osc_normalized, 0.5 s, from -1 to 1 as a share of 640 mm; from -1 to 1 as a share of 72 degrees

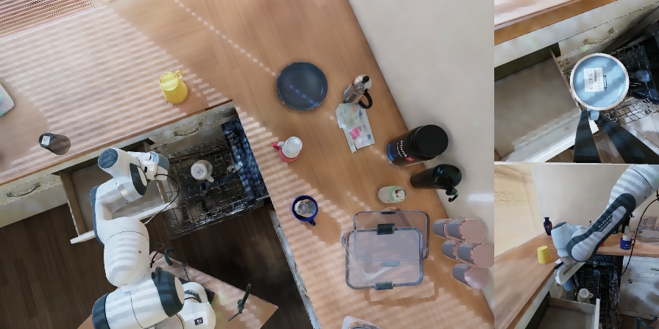R 408 339 -2, -5 -17 -98, 30 -94 15, 14. Camera 450 -66 1333, 12 5 -99, 38 -92 0

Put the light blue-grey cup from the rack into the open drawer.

[-0.023, 0.067, -0.048, 0.050, -0.010, 0.062, 1.00]
